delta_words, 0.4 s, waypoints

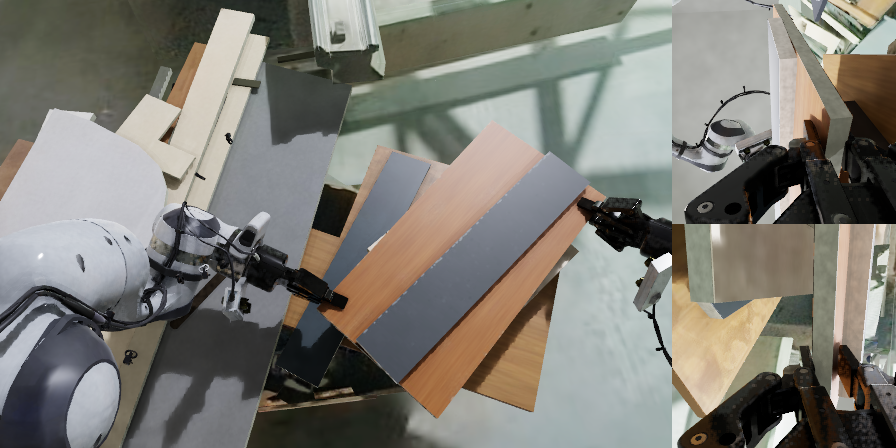R 475 825 387, -70 36 62, -27 -93 24, 24. L 6 826 205, 91 14 -40, -11 99 9, 17. Camera 913, 0 92 40, 100 0 0

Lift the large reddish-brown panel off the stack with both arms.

R left 134 down 4 away 72 tipnear 4 ccw 11 tipright 4 close 24 L left 91 up 3 near 16 tipnear 3 ccw 9 tipright 2 close 17
